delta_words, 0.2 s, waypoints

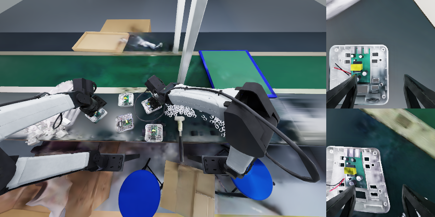R -46 511 292, -26 89 38, 82 -1 58, 64. L -414 508 246, -38 88 27, 59 0 81, 65. Camera 562, -1 91 42, 100 1 0

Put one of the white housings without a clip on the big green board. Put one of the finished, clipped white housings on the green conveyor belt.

R down 2 away 5 tipaway 0 close 36 L right 2 down 3 away 4 close 37
